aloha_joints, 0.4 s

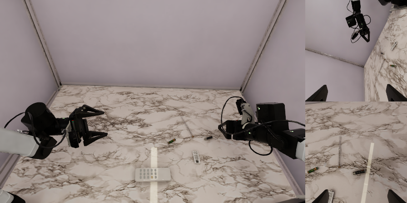R joints 13 61 35 -13 -8 10, 311 -307 142, 71 30 -64, 21 -95 -22, 79. L joints -17 87 24 74 71 60, 244 167 216, 6 -100 6, -33 -8 -94, 79. Camera -148 15 663, 76 -2 -65, 0 -100 4
[-0.288, 1.523, 0.422, 1.290, 1.236, 1.041, 0.84, 0.221, 1.071, 0.605, -0.233, -0.148, 0.168, 0.84]

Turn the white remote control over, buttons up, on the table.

[-0.288, 1.523, 0.422, 1.290, 1.236, 1.041, 0.85, 0.146, 1.130, 0.718, -0.250, -0.052, 0.252, 0.85]
